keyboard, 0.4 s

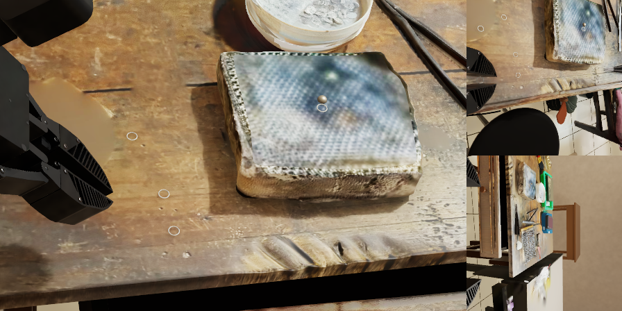R 492 478 152, -15 25 96, 99 1 15, 94. L -14 651 509, 64 76 7, 11 0 -99, 8. Camera 708, 11 75 65, 99 -14 0

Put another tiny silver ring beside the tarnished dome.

L> d32 r5 w45 i1 q6 x2
